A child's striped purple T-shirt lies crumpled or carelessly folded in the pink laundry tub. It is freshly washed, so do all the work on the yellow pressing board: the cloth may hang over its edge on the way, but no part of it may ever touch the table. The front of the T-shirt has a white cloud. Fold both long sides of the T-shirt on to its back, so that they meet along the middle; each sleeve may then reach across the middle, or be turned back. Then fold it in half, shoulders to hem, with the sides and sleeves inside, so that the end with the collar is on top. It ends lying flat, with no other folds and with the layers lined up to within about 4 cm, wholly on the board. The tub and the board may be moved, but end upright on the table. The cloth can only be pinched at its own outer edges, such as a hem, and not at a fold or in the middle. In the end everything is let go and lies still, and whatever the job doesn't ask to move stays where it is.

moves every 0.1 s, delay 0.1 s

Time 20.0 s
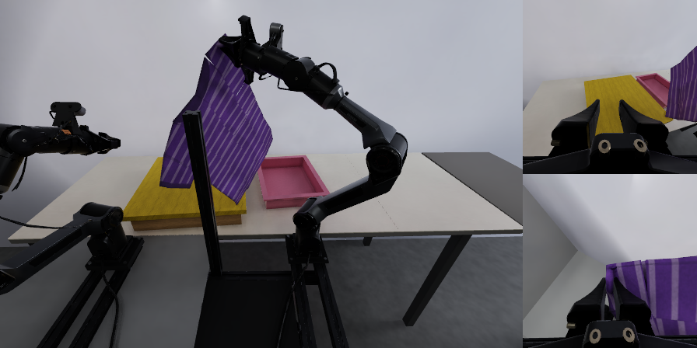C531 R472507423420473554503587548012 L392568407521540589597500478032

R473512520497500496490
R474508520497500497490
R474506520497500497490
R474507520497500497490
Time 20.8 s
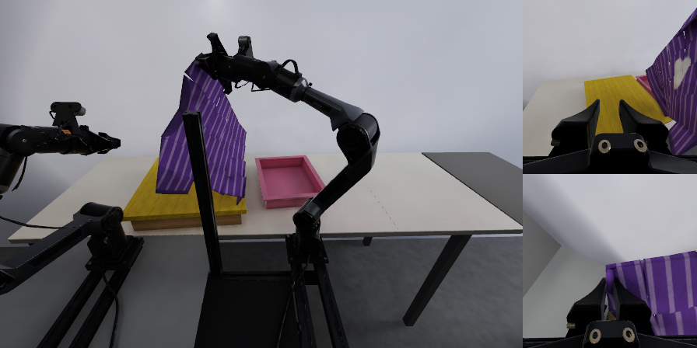C531 R453518436417487554513591540012 L392568407521540589597500478032

R474519518495499495490
R473522517495499494490
R472522516495499494490
R472523517494499494490
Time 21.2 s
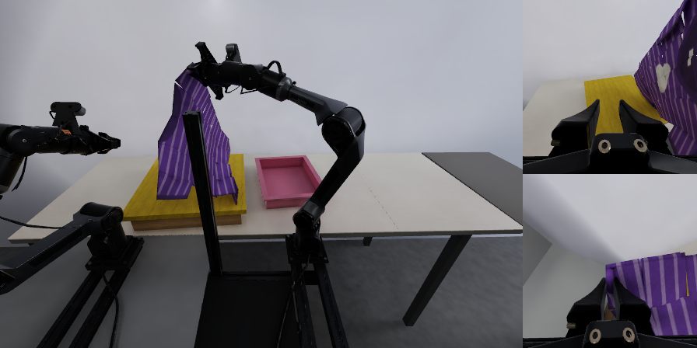C531 R444525442416496554518592535012 L392568407521540589597500478032

R471524517494499494490
R471525517494498493490
R471526516494498493490
R471529515494498493490
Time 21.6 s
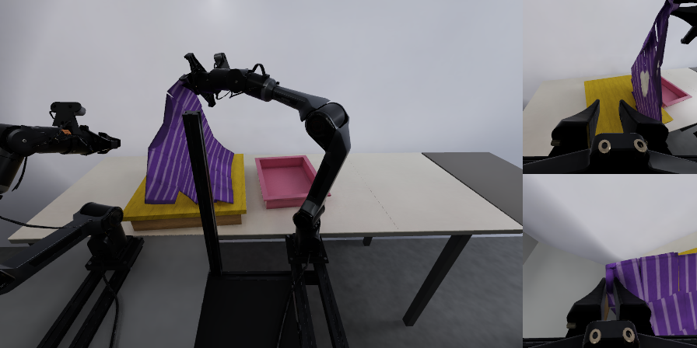C531 R436533447416505553524592530012 L392568407521540589597500478032

R472531515494498493490
R473534516493498492490
R474537516492498491490
R474539515492497491490
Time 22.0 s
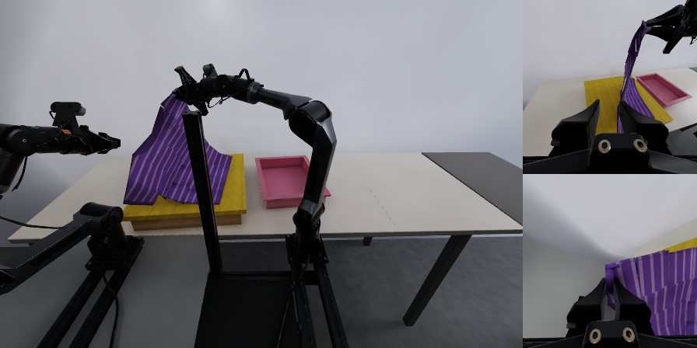C531 R426546453416518551533591523012 L392568407521540589597500478032

R475540516492497491490
R475542518492497491490
R474543519491497491490
R473545520491497491490
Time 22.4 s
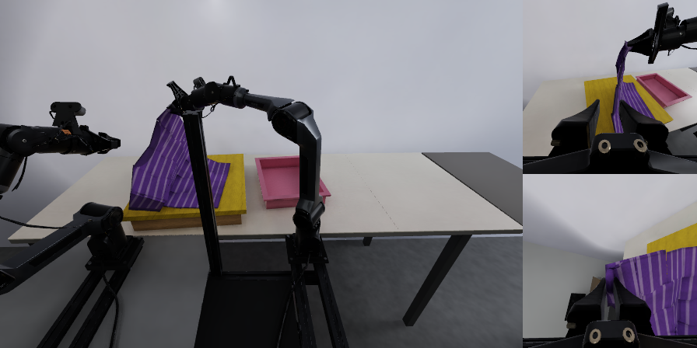C531 R417561458416531546542589517012 L392568407521540589597500478032

R473547520491497491490
R473549521491497492490
R474551522490496493490
R474553523489497494490
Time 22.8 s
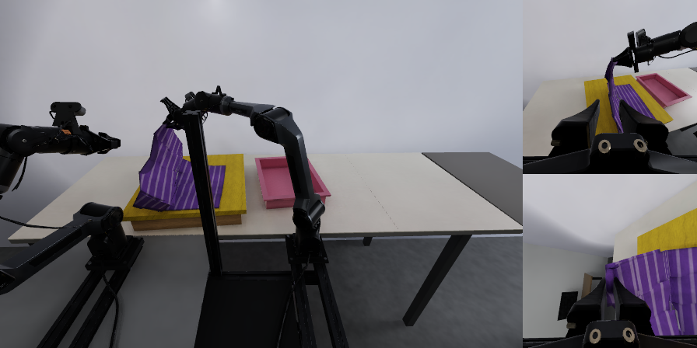C531 R408577464418542539549586510012 L392568407521540589597500478032

R474555523489497495490
R474556523489497497490
R474558523489498498490
R472557525490499502490
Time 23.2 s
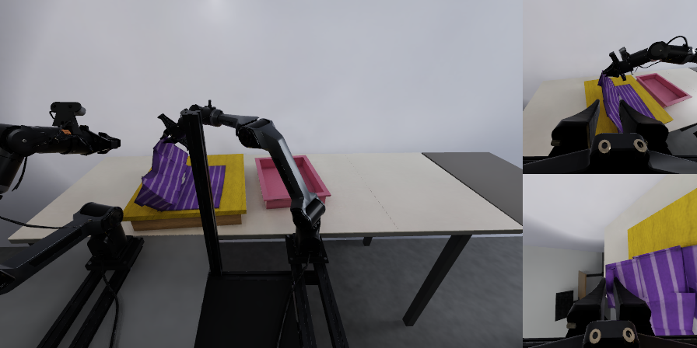C531 R399594471420549533553585502012 L392568407521540589597500478032

R471556525490500504490
R466551527494501509490
R462546529498503514490
R474529520500502511490
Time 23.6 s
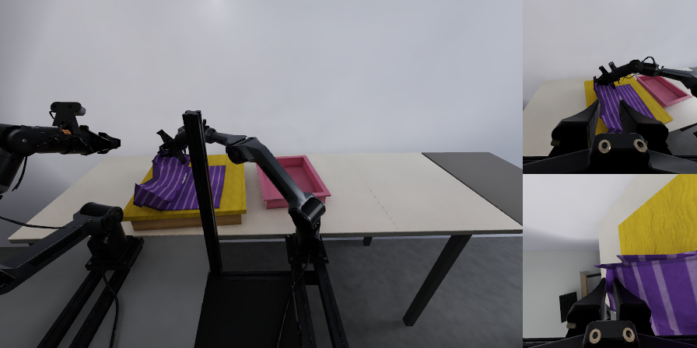C531 R388614480417547530548588495012 L392568407521540589597500478032

R488512510500502506490
R497506501
R500508499497500500490
R500508498
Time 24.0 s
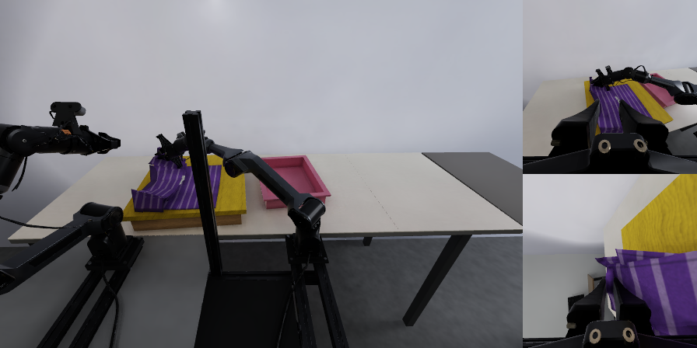C531 R384617484414539533540592495012 L392568407521540589597500478032

R500508498
R500504499
hold
hold
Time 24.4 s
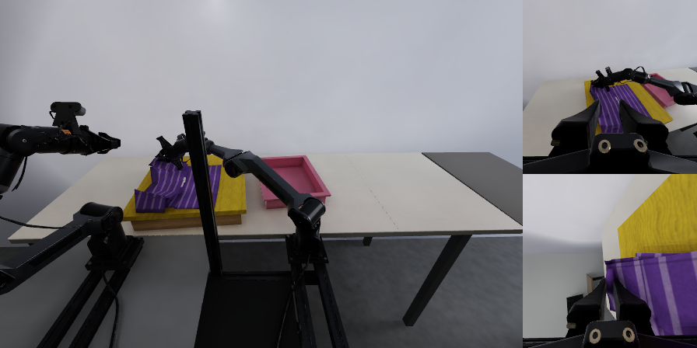C531 R384619484414540532541591494012 L392568407521540589597500478032

hold
hold
hold
hold
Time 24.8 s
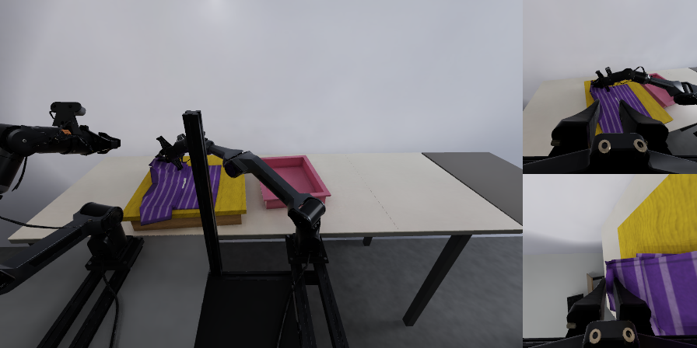C531 R384619484414540532541591494012 L392568407521540589597500478032

hold
hold
hold
R508484495506501497490
R513479492509502496490
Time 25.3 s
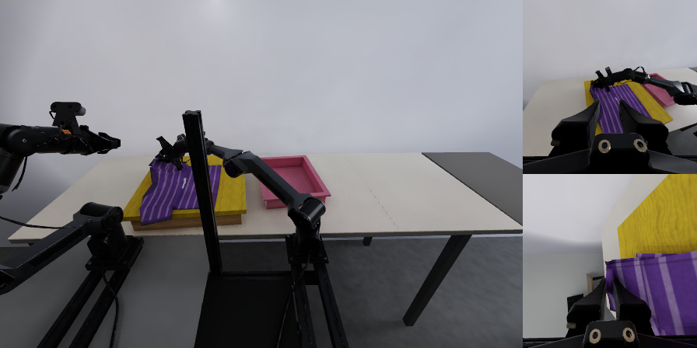C531 R384620484415541532542591494012 L392568407521540589597500478032

R522458485517504494490
R529440481522506498490
R532430475525506501490
R535426475523506505490
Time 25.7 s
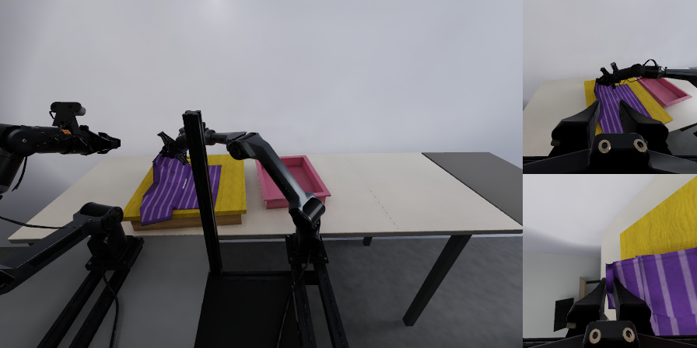C531 R394606477419540543548588507012 L392568407521540589597500478032

R536428475520506508490
R537432475516506509490
R539433475514505510490
R540434474512504511490
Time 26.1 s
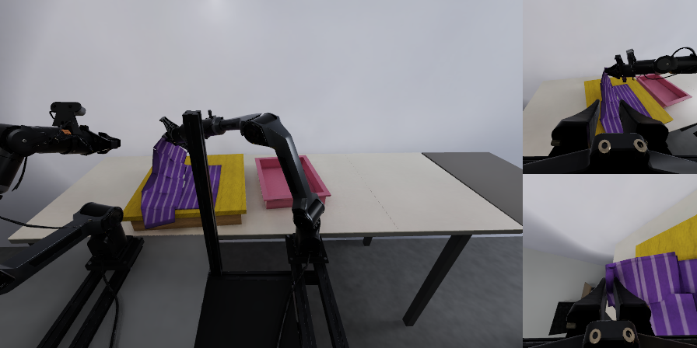C531 R406584468420526554542589520012 L392568407521540589597500478032

R540435472510503511490
R540435471509502512490
R541435471509501512490
R541435471508500512490
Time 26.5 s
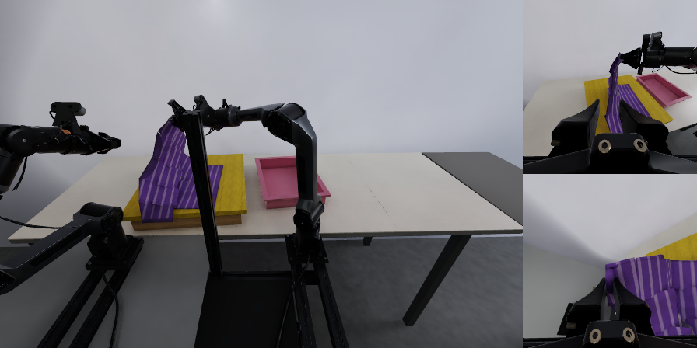C531 R418566460419513557534590527012 L392568407521540589597500478032

R541435470508500512490
R541435470509499512490
R541437470509499512490
R541439470508499512490
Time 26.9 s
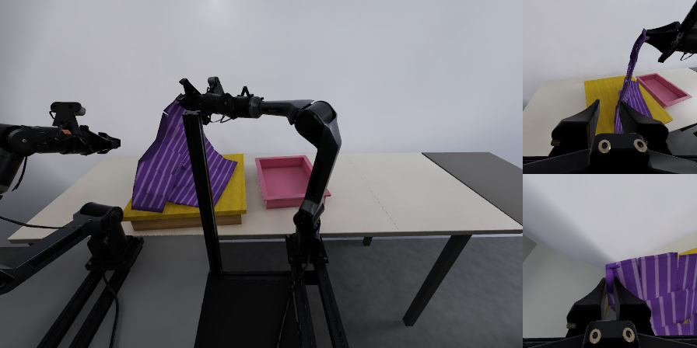C531 R434543449418496558520592535012 L392568407521540589597500478032

R541441470508498511490
R540443470508498511490
R539446471507498511490
R539449472507498511490
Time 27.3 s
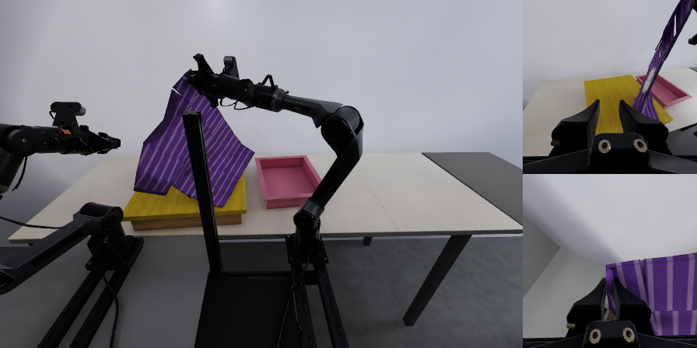C531 R445526440418482555508590542012 L392568407521540589597500478032

R538451473507498510490
R537453475507499510490
R536453476508499510490
R534456478507499510490
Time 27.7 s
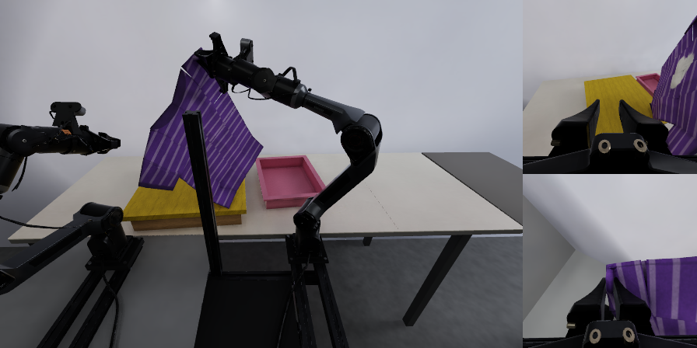C531 R457512431420470552498588547012 L392568407521540589597500478032

R532459480507499510490
R529462482506499509490
R527464483506499509490
R523469486506500507490
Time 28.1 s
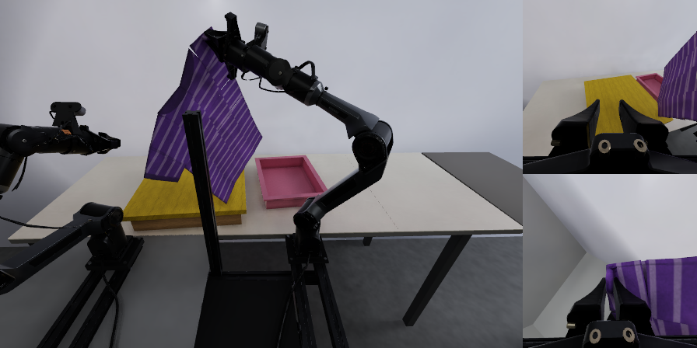C531 R466500425423460549489585552012 L392568407521540589597500478032

R520474488505500506490
R517477490505500506490
R517479490504500506490
R517478490504500506490
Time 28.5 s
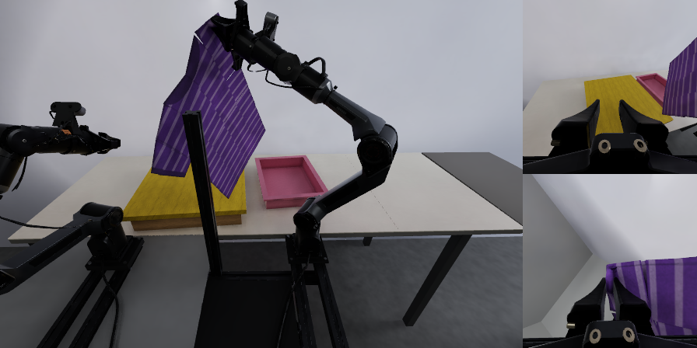C531 R471493421425453547484582555012 L392568407521540589597500478032

R518476489504499506490
R514481492504500504490
R509487495503500503490
R506491498503500502490
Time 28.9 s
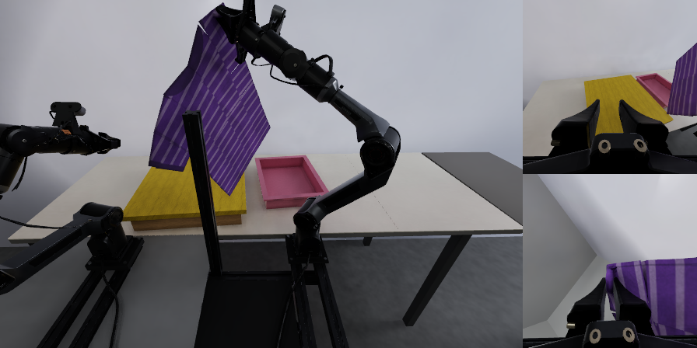C531 R475489418427450546480580556012 L392568407521540589597500478032

R504493499
R504493499
R505493499
R504493499
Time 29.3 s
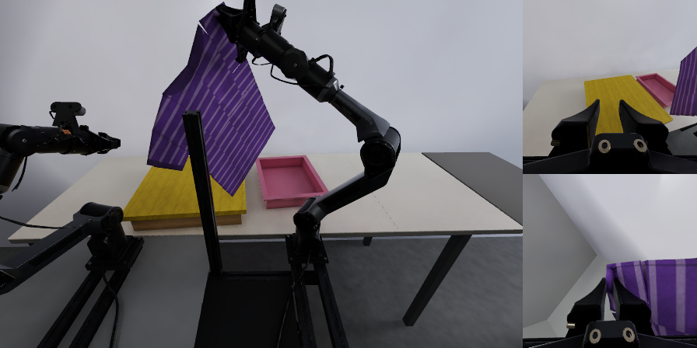C531 R475489418427449545480580557012 L392568407521540589597500478032

R504494500
R503496500
R502498501
hold
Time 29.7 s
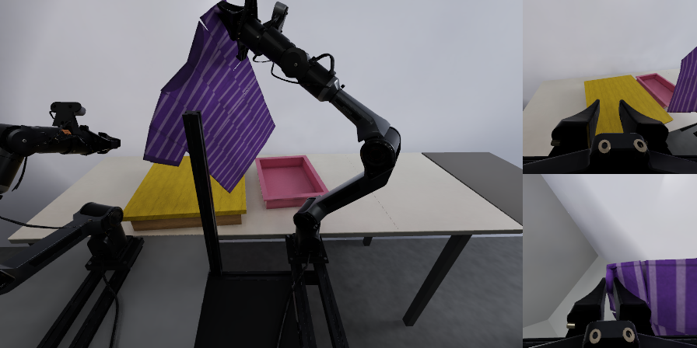C531 R476487418428448545479579558012 L392568407521540589597500478032

hold
hold
hold
hold
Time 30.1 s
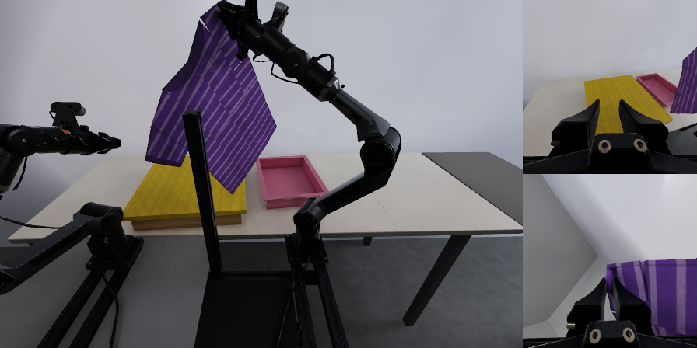C531 R476487418428448545479579558012 L392568407521540589597500478032

hold
hold
hold
hold
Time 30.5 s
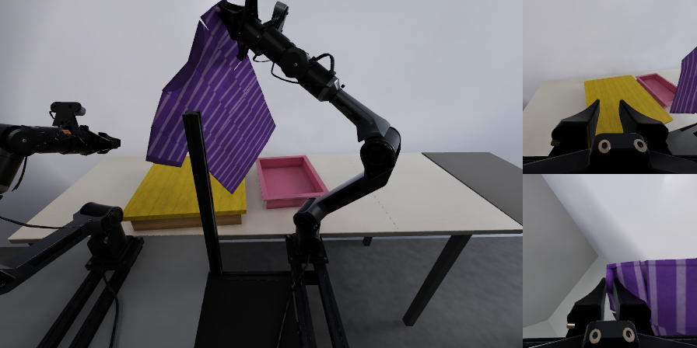C531 R476487418428448545479579558012 L392568407521540589597500478032

hold
hold
hold
hold
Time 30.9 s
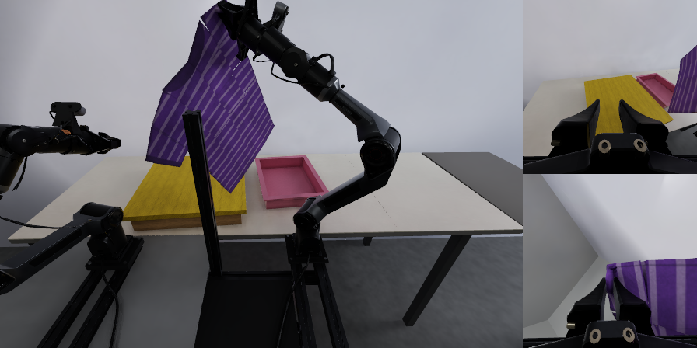C531 R476487418428448545479579558012 L392568407521540589597500478032

hold
hold
hold
hold
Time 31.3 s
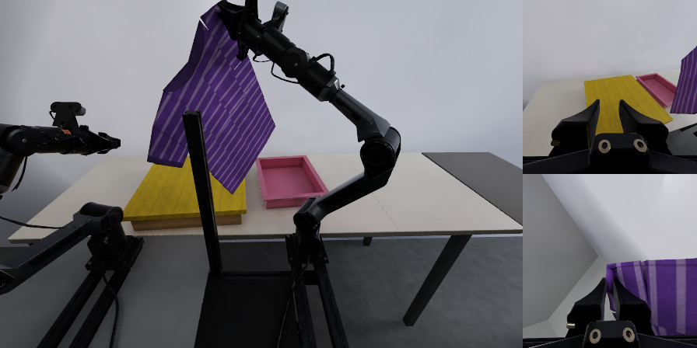C531 R476487418428448545479579558012 L392568407521540589597500478032

hold
hold
hold
hold
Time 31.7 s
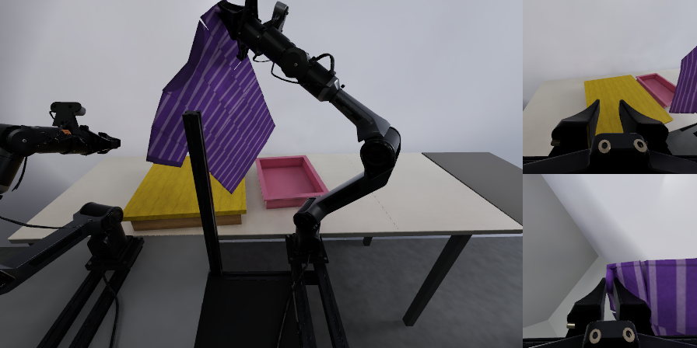C531 R476487418428448545479579558012 L392568407521540589597500478032

hold
hold
hold
hold
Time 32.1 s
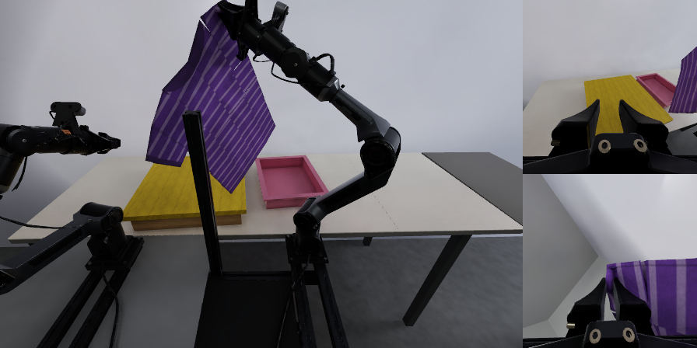C531 R476487418428448545479579558012 L392568407521540589597500478032

hold
hold
hold
hold
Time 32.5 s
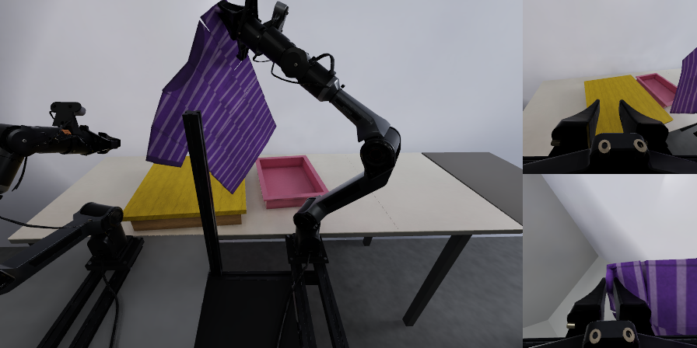C531 R476487418428448545479579558012 L392568407521540589597500478032

hold
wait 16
R502505500499501499490
R504510501499501497490
R505515501498502496490
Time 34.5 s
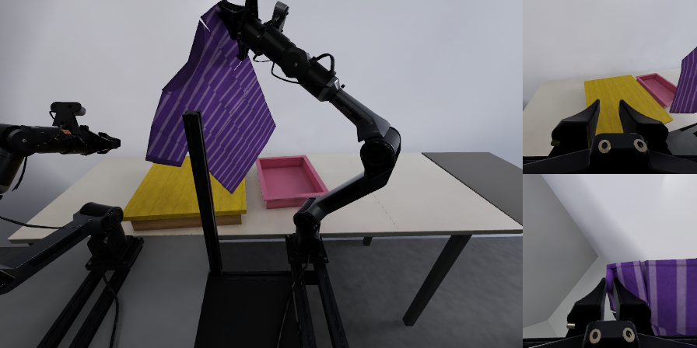C531 R477487418428447546480578558012 L392568407521540589597500478032

R504519501497502495490
R502522502497502494490
R501522502497502494490
R501522503497502494490
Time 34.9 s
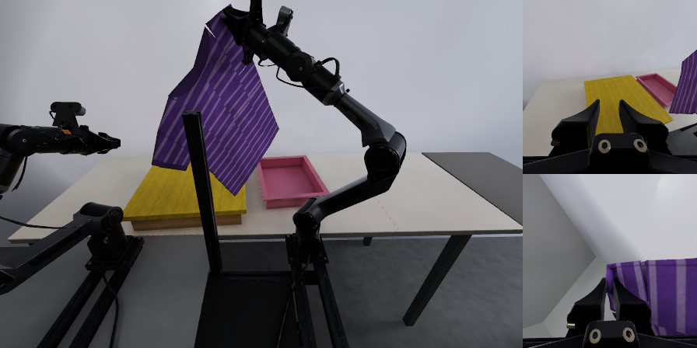C531 R479491418428450548483580558012 L392568407521540589597500478032

R501522503497502494490
R500522504497502494490
R499522504497502493490
R495520506497502493490
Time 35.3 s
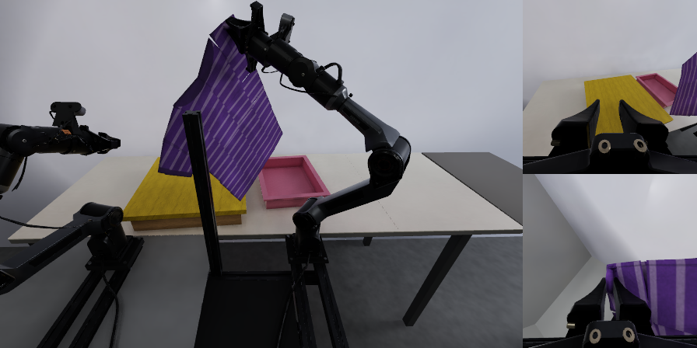C531 R480496419427455551489582557012 L392568407521540589597500478032

R493519508497502493490
R491518510497502494490
R490518511497502494490
R489517511498501493490
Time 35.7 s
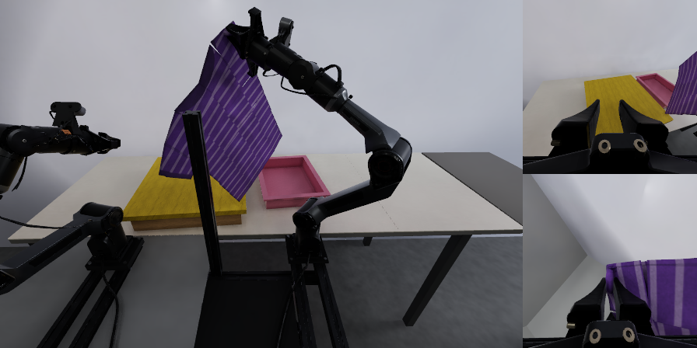C531 R480499420426458553493582556012 L392568407521540589597500478032

R486518512497501493490
R484519513497501492490
R484518513497501493490
R483518514497501493490
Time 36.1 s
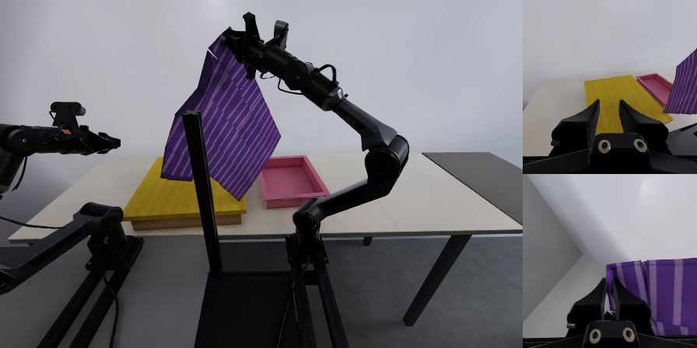C531 R477502423425463554498584555012 L392568407521540589597500478032

R483518514497500493490
R482518514497500493490
R481518513496499493490
R478520514495498494490
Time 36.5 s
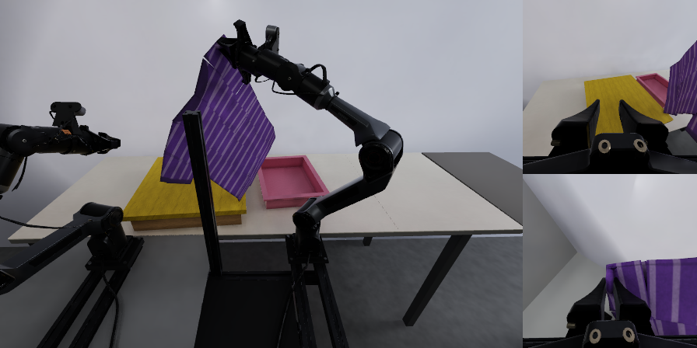C531 R471507428423469556505585553012 L392568407521540589597500478032

R475522516493498494490
R470525518492497493490
R467527520492497493490
R463529522492497492490
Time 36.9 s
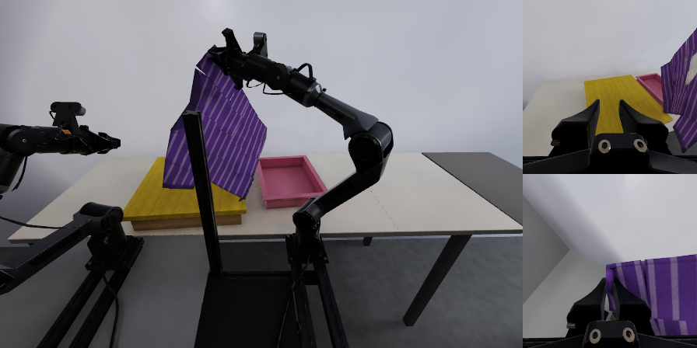C531 R464513433421477556509587548012 L392568407521540589597500478032

R459530523492497492490
R456528524494497493490
R454529525495497493490
R450531527496498494490
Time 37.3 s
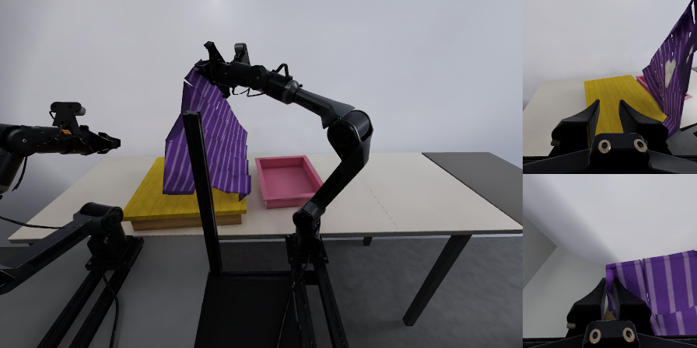C531 R449524444418491556517590540012 L392568407521540589597500478032

R448531529496498495490
R452538530495500496490
R457546529494502497490
R462553529493504498490
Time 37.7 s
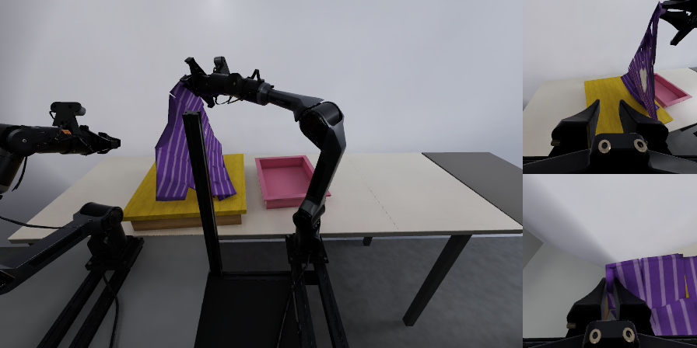C531 R433538455418499557523591535012 L392568407521540589597500478032

R465557529493506498490
R467560529493507498490
R467562530493508497490
R467564530492507497490
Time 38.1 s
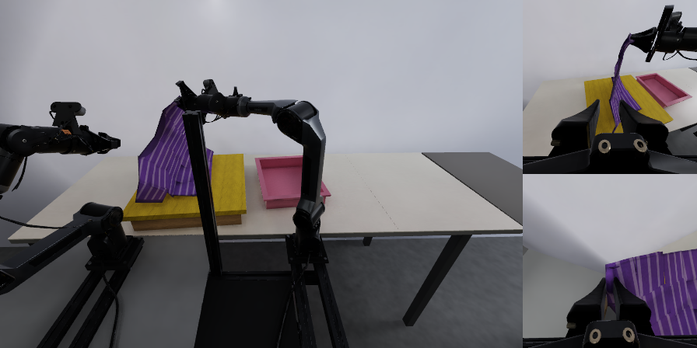C531 R422558466423506563528593525012 L392568407521540589597500478032

R466564530491506496490
R463565524488500495490
R461567519486495493490
R458571512482489492490
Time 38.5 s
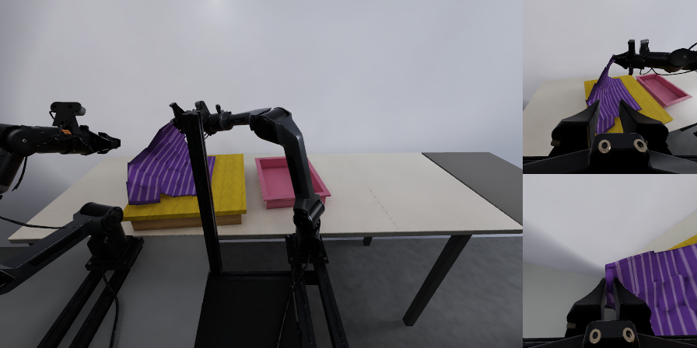C531 R410580476425517564533593514012 L392568407521540589597500478032

R457574510479484491490
R456574510479482493490
R454573510480480495490
R449563517489483504490
